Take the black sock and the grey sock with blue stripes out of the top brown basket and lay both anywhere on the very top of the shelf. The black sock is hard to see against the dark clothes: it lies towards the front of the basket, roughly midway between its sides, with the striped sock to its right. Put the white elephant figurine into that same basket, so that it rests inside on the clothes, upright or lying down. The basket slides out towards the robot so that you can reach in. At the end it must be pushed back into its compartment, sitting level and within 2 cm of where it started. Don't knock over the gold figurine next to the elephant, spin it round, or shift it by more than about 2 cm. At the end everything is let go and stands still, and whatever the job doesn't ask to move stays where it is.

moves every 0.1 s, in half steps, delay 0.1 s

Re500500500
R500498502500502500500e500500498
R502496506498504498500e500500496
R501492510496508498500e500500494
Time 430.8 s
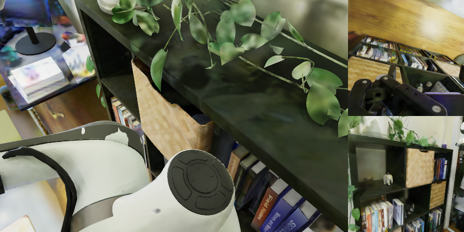C549 R499642287488599508420486558088e395558243

R503488516494512496500e500502492
R505484518494516494500e499502488
R507480520492520492500e499502484
R507476522493524490500e497504480
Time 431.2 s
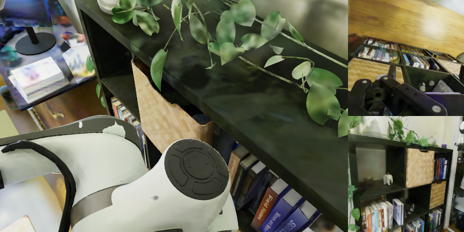C549 R499642289489599506423488562088e395558243

R506472526493526488500e497504476
R506468530495528488500e498506474
R506466532495530486500e500506472
R506464534495534486500e502506470
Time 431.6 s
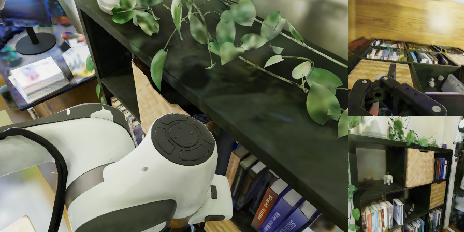C549 R500639294494600504431493572088e396558241

R506462538497536484500e504506468
R506462542497538484500e506508466
R505460546499538482500e510508465
R505460548501540482500e512510465
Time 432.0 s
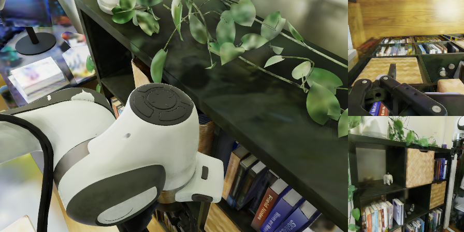C549 R500634301501600501444500583088e397558238

R503458550503542480500e514510463
R503456552507544480500e516510463
R501456556509544481500e520512463
R499456558511546483500e524512463
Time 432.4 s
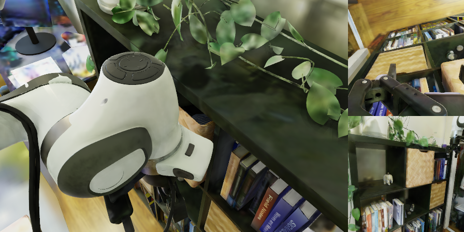C549 R500629309510599501463503593088e399559235

R498456560513546483500e528512464
R496456562517546483500e530514464
R496454562519546483500e532514466
R494454564521546485500e536514466
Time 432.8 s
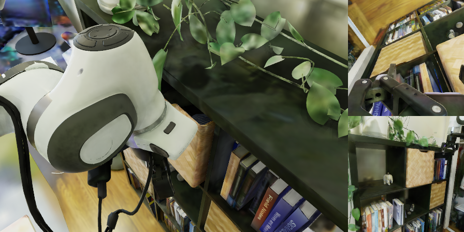C549 R499623319519598503485500599088e402561231

R492456564523546485500e538516468
R490456566525546487500e542516470
R488458565527544490500e544516473
R486458565529544490500e546518475
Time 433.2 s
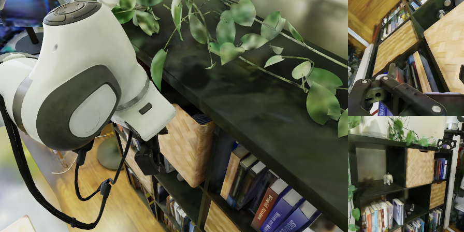C549 R497617331528596508511488599088e408562228

R486460565531542492500e547518477
R484462565532542494500e547518479
R482464565532540496500e549518483
R482464563532538498500e549518485
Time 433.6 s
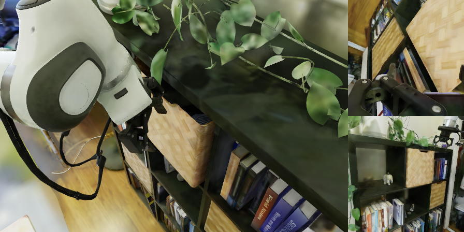C549 R494612340534593514529476593088e413564226

R480466561532536500500e551518489
R481468559532534502500e549518491
R481470557532532502500e549518493
R481470555530528504500e548518495
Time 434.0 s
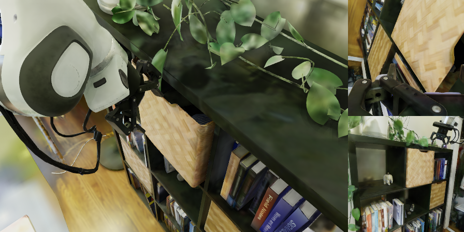C549 R491607349538590520545463581088e418565226

R481472553530526504500e546518497
R483474549528524506500e544518497
R483478545526522506500e542516498
R486480541524520505500e538516500
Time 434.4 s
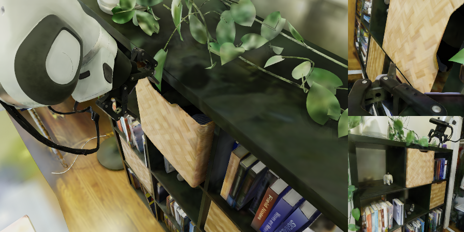C549 R487604356540588526556454568088e423567226

R486482537522518505500e536514500
R488484533520514505500e532514500
R490486527516512505500e528512500
R495488522514508503500e526512500
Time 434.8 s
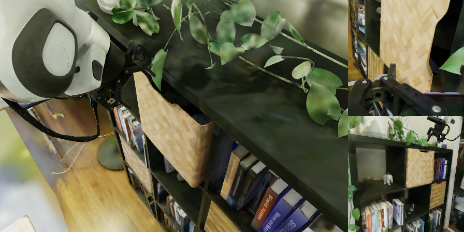C549 R485602361541586530563449559088e427568227

R499488516510506503500e522510497
R501490512508502502500e518510497
R502492508506502502500
R504494506
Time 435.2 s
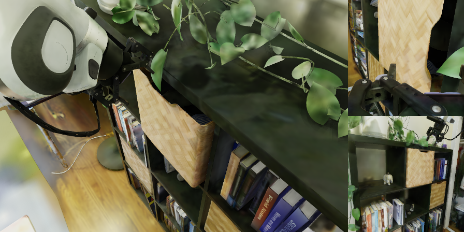C549 R484601363541585532565448555088e428568227

R502494506
R502494506
R502494506
R502496504
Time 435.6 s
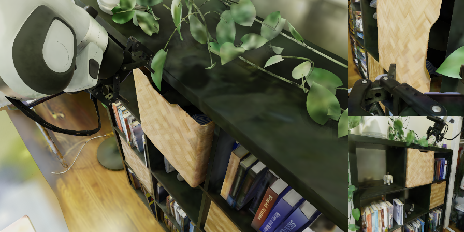C549 R484601363541585532566448554088e429569227

hold
hold
hold
hold
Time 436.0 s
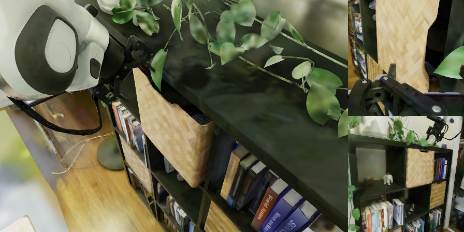C549 R484601364541585533566447554088e430569227

hold
R504508502502500498485
R508516506502500496485
R515536517504498494473
R519556525506498492483
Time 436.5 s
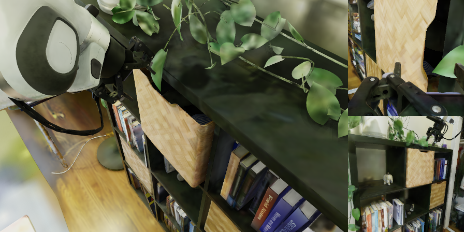C549 R485601364542584534565446553074e430569227

R524570531507498490476
R526574534507500490483
R528574534507500490490
R530572532504500492500
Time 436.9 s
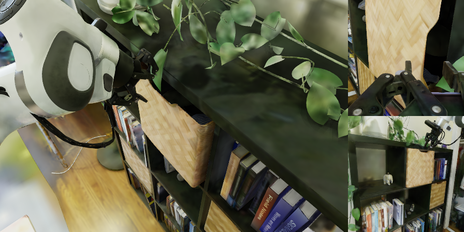C549 R489609369545581538562441551049e431569228

R530568528502500494500
R529564524
R523554519
R517546513
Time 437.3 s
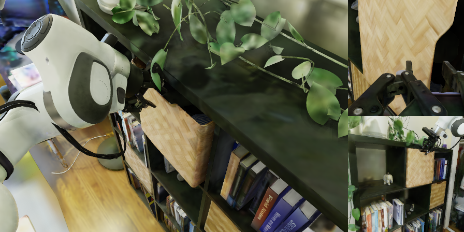C549 R493619373547579540561439550047e432568232

R510532505496502502500
R502522498494502504500
R493512490489502511500
R485506481485502517500
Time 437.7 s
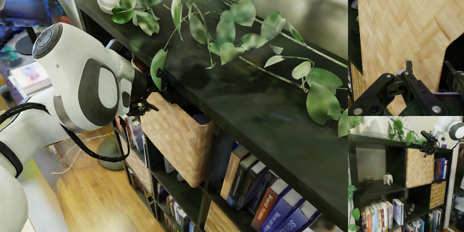C549 R494623374546580539561440551047e432567234

R479504475481502523500
R476498471477498525500
R472496468476498527500
R466498466474496529500
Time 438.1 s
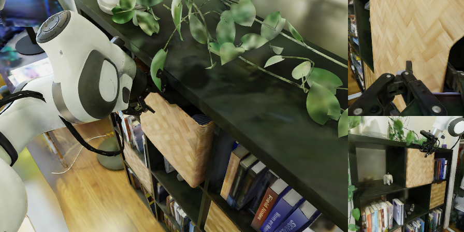C549 R492623372539587532568450554047e433567236

R460500464474496531500
R458500463472496530500
R454502463472496530500
R452502463472496530500
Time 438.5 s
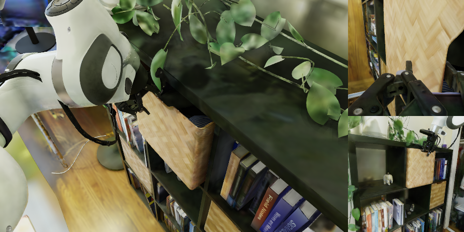C549 R489622369529592524573462557047e434567238

R450504461472496532500
R450504461472496532500
R450504461472494532492
R450504463472494532492
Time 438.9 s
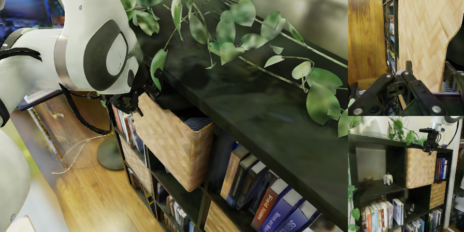C549 R485621366518597516577476560046e435567241

R458504469474496529480
R465506476477496525486
R475506481479496519475
R479508483481496517484
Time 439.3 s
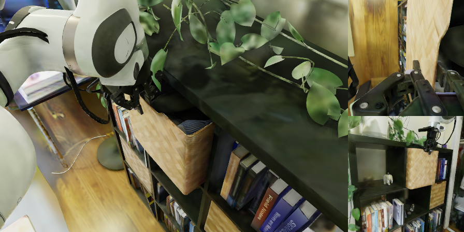C549 R484620365509599509578487561026e435566246

R485506487483496515476
R483506487483496517484
R479506485483496515493
R479502485485496513495
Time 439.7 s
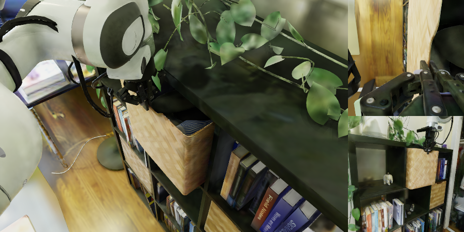C549 R485620366506600506578492562006e435566252

R479494485489496511495
R479486483491496510495
R473476480491496510495
R469466476491496510495
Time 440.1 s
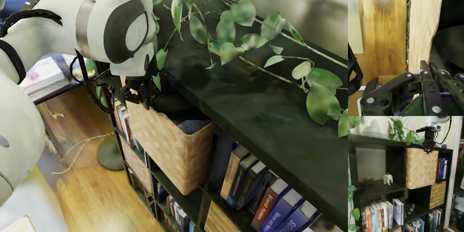C549 R486620366504600504578495562006e435565254

R462460470491496510495
R456456467494496508495
R446454461494496508495
R440452456498498508495
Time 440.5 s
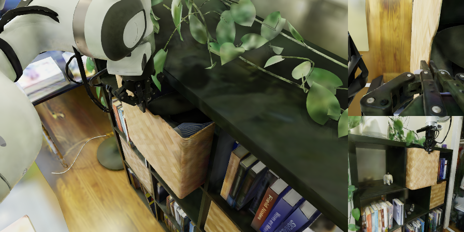C549 R483619363502600499578499563006e434565254

R433456452500500508495
R427460448502500508495
R421464441504500508495
R418468437504500506495
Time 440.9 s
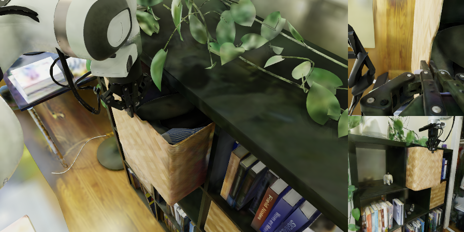C549 R474618357500600496577503563006e433565248

R420472435506500504495
R424476435506500504495
R441490448508500500495
R456504459510500499495
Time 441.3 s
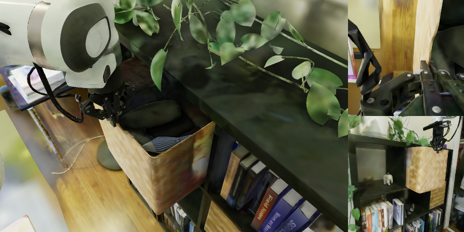C549 R466619350499600495577504563006e433566240

R472510472510500499514
R479516483510500499500
R485512487508500500523
R492510492506502500514
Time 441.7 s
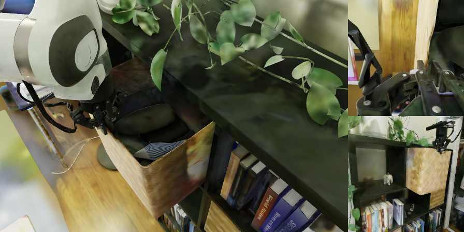C549 R462621347500600498577501564019e435569233

R494504494504502500523
R498498496502500498516
R500474498500490496515
R502450498500480494506
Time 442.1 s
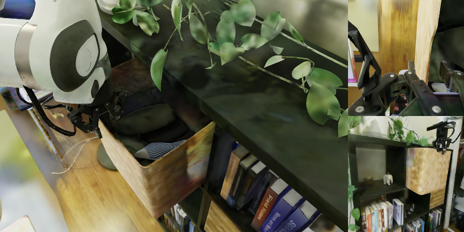C549 R462621347500600499577501564043e435570232

R514430503496466492507
R526420504493454490507
R544430509491448487511
R559444516489446487506
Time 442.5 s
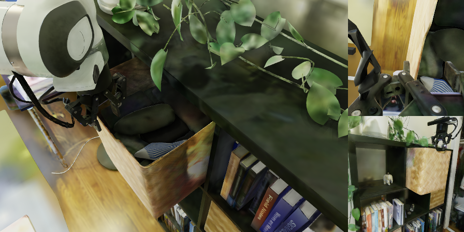C549 R464613349504600501566497575054e436569234

R567458518487446487511
R567466518485450489506
R551470513486460491505
R544472509486466491500
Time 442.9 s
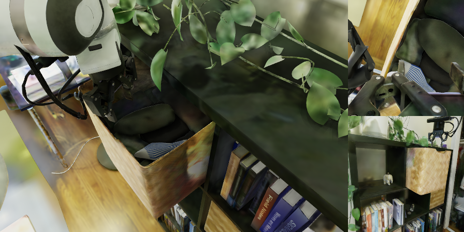C549 R474608352510600500545495589066e437569240

R536472506488470491505
R532474504490472491500
R528476502490476493500
R522478499490480495500
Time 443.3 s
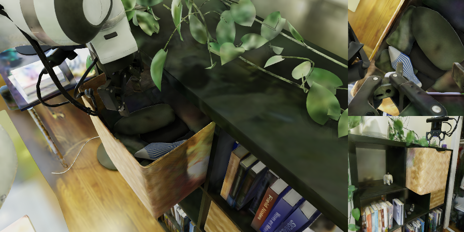C549 R479606355514599499532496595071e437568244

R516480495492484498500
R514482495492486496500
R514480495492486496500
R516482497492484496500
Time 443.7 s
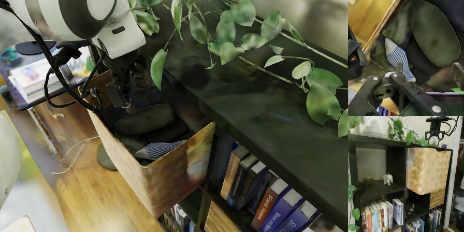C549 R482605356515599499525497597071e438568246

R514482497492486498500
R508484494492490498500
R504486492492494498500
R503486490494494498500
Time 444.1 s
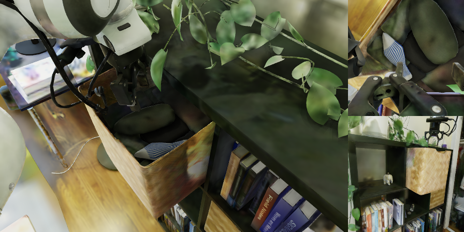C549 R484604357516599499521497598071e438568247

R501486490494496498500
R501486490494496498500
R500488492494496498500
R498492494
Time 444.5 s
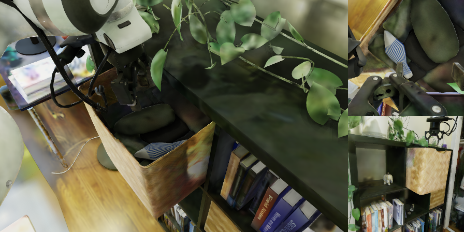C549 R484603356517599498519499598071e437567248

R498496498
hold
hold
hold
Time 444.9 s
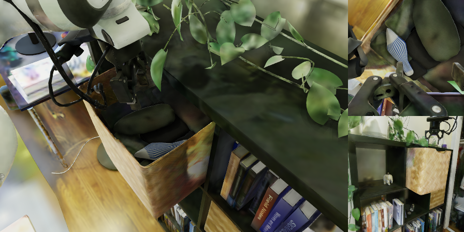C549 R484602356518598496518500598071e436567249

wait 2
R503514490502496502500
R507526482502490504500
R514550467502478504500
R519570453504470504500
R517570457506470502500
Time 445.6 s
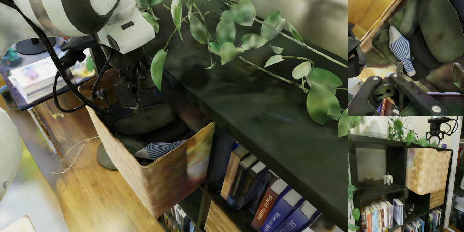C549 R486605353517598495513503599071e438568246

R514574461510468503500
R512578463512466501500
R508570470512468501500
R505578480512474501500
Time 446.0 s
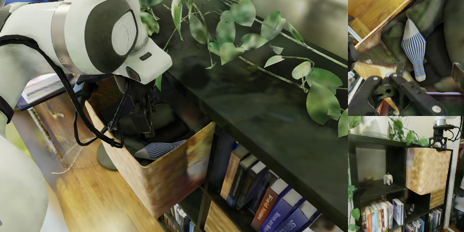C549 R491617344516599496497505600071e443573236

R505584490512480499500
R500568498512486499500
R502572506510490499500
R503576510510494499500
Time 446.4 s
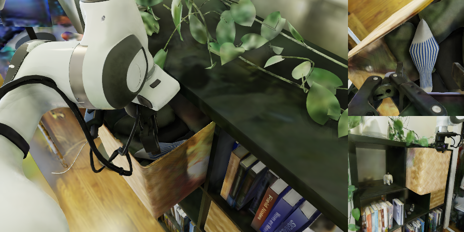C549 R492626341515599498490503599071e446578230

R505574510508496498500
R505570510508498498500
R501550510508498498500
R499534510510498497500
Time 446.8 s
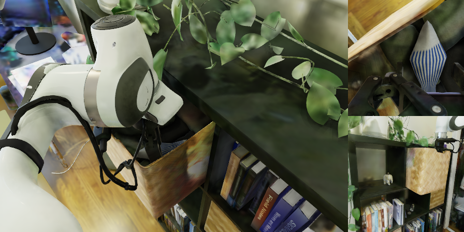C549 R493636342515599498488503599071e448580229

R497520510510500497460
R497512510510500499460
R498514508508500498460
R498518500506502498460
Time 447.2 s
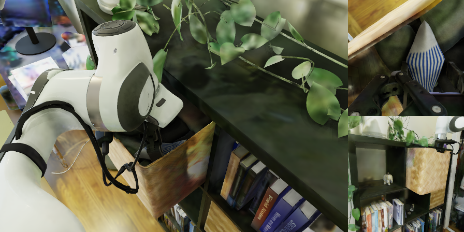C549 R493637343515599501487501599054e448580228

R498520494504502498460
R499522490502502500461
R499522488502502500464
R499522490502502500464
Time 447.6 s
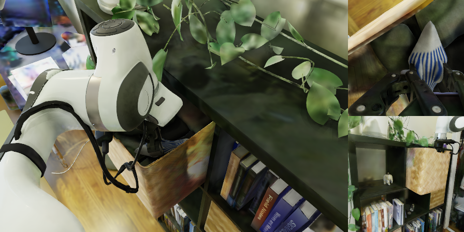C549 R493636344516599502487500599037e448581228

R499520490500504500464
R497520490
R497512490
R497504488
R495482488
R495458486
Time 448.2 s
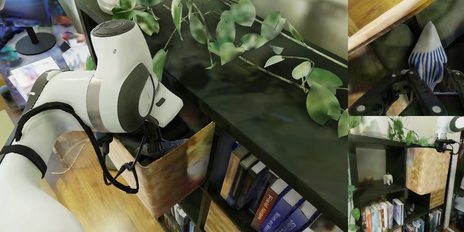C549 R493637344516599503486499599037e448581228

R493434484
R491414489
R488420493
R488432497
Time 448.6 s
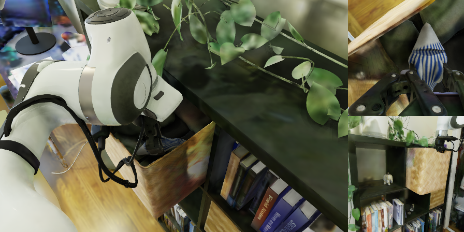C549 R493630342517599502488500599037e448580228

R490456499
R490472499
R490482501
R488484501
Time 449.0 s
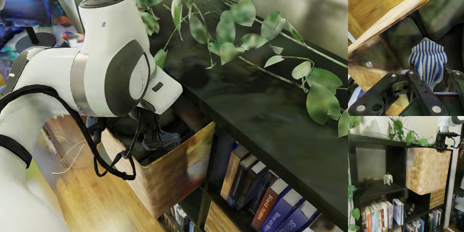C549 R493625341516599502489499599037e447580228

R488484503
R490484503
R492486502
R496490500
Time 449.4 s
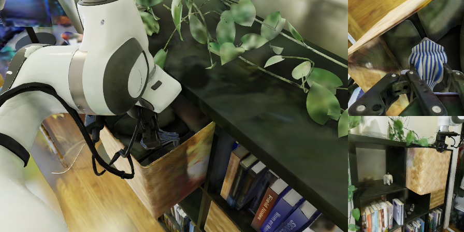C549 R492624342516599503488499599037e447579228

R500494498
R502498498
hold
hold
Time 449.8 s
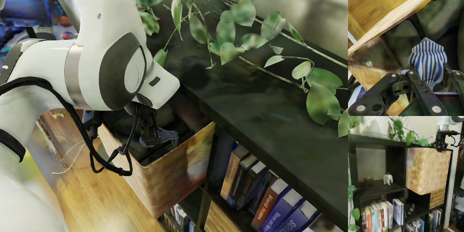C549 R492622342516599502488500599037e446578229

hold
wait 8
R498486500502498500490
R498470500
R500428500502496496490
